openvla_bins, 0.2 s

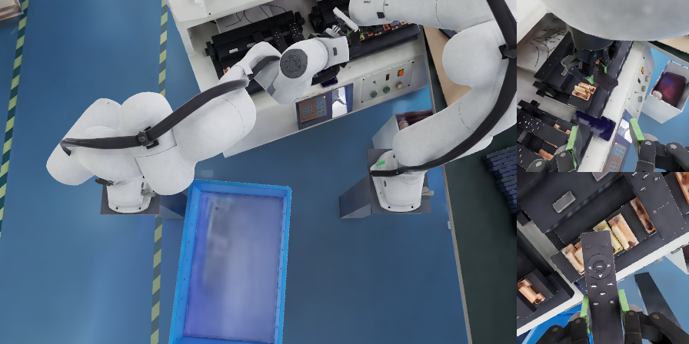R 339 -489 1269, -9 22 97, 99 14 6, 35. L 245 -392 1130, 47 -39 79, 77 62 -15, 62. Camera 1258, -1 -23 -97

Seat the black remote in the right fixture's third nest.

132 118 137 144 125 108 1 128 128 128 128 128 128 180
